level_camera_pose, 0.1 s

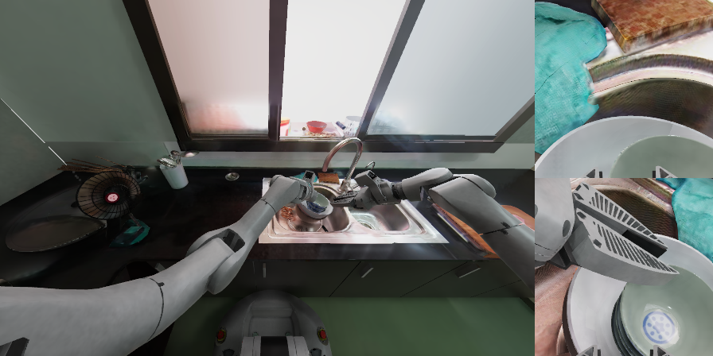R 317 518 479, -48 73 49, 69 -4 73, 28. L 246 580 594, 44 66 61, 84 -7 -53, 28. Base. Camera 615, 0 62 78, 100 0 0
R579630370452573549569496573028 L561645398544566561584493447028 B500500500

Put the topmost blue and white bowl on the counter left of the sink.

R579630370452574548568496573028 L560646400543566562585493447028
